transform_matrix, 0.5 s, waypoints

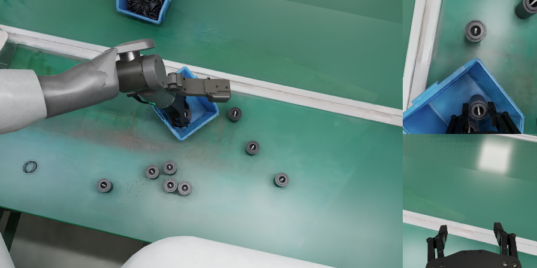R 460 -339 206, 77 19 -60, 26 -96 3, 72. L 388 139 39, 8 -27 -96, -96 -27 0, 30. Camera 126 45 903, 25 5 -97, 21 -98 0
right matrix: 0.576 0.261 0.775 0.460 0.179 -0.965 0.192 -0.339 0.798 0.028 -0.603 0.206; gripper: 0.072
left matrix: 0.256 -0.964 0.078 0.388 -0.926 -0.267 -0.267 0.139 0.278 -0.004 -0.961 0.039; gripper: 0.030

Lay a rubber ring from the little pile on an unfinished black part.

left matrix: 0.262 -0.962 0.075 0.388 -0.926 -0.272 -0.263 0.139 0.273 0.000 -0.962 0.039; gripper: 0.045
